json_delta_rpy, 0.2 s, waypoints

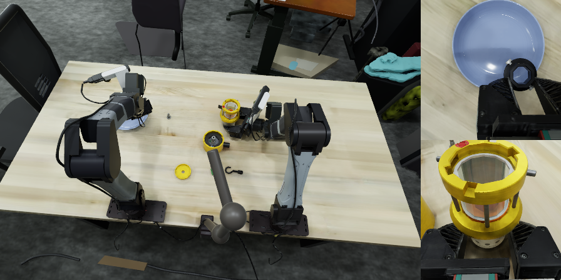R 409 -54 26, 34 88 -34, 93 -36 0, 56. L 370 327 83, 46 31 -83, 54 -84 -1, 36. Camera -170 -8 846, 50 3 -87, 9 -100 2

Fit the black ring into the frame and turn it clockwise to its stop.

{"right": {"position": {"x": -0.6, "y": 0.1, "z": 0.6}, "rotation": {"roll": 0.2, "pitch": 0.0, "yaw": 0.2}, "grip": 0.16}, "left": {"position": {"x": 9.0, "y": -25.8, "z": 33.0}, "rotation": {"roll": 0.2, "pitch": -3.2, "yaw": -5.2}, "grip": 0.26}}
